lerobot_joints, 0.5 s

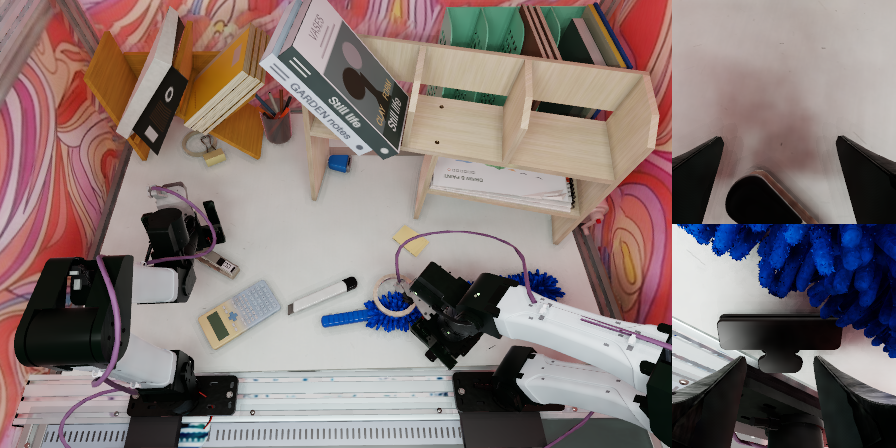R joints 49 63 28 -50 0 6, 79 -213 23, 6 6 -100, 67 -74 0, 56. L joints 2 89 19 44 -9 -6, 358 339 48, 89 18 -43, 21 -98 2, 93. Camera -112 14 849, 50 0 -86, -1 -100 -1
{"right_j1.pos": 48.9, "right_j2.pos": 62.5, "right_j3.pos": 27.9, "right_j4.pos": -49.9, "right_j5.pos": 0.3, "right_j6.pos": 6.4, "right_grip.pos": 60, "left_j1.pos": 1.8, "left_j2.pos": 88.5, "left_j3.pos": 18.9, "left_j4.pos": 44.2, "left_j5.pos": -9.2, "left_j6.pos": -5.6, "left_grip.pos": 100}

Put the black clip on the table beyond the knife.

{"right_j1.pos": 49.0, "right_j2.pos": 62.4, "right_j3.pos": 27.9, "right_j4.pos": -48.2, "right_j5.pos": 0.7, "right_j6.pos": 6.5, "right_grip.pos": 60, "left_j1.pos": 1.8, "left_j2.pos": 88.5, "left_j3.pos": 18.9, "left_j4.pos": 44.2, "left_j5.pos": -9.2, "left_j6.pos": -5.6, "left_grip.pos": 100}
